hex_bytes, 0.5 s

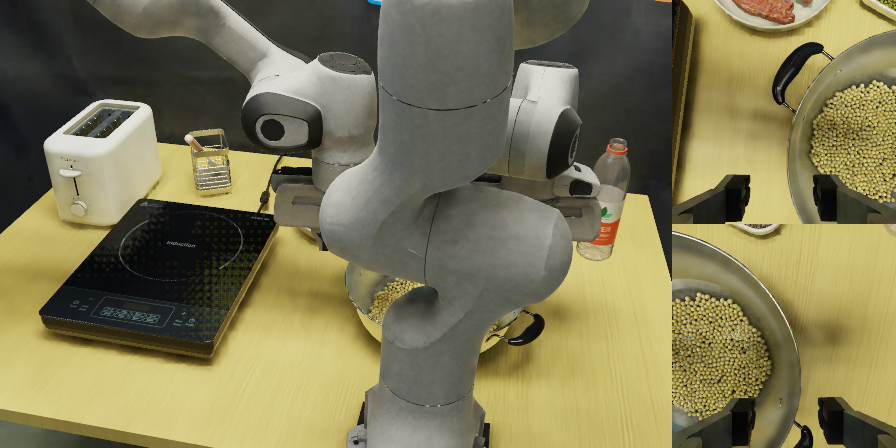R 275 615 855, -1 99 -12, 100 0 -9, 41. L 12 611 879, 0 100 0, 100 0 -9, 42. Camera 745, 0 55 84, 100 0 0

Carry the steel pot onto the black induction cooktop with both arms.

7F67F880B7FF7E57E67977ED85D82680080080076D
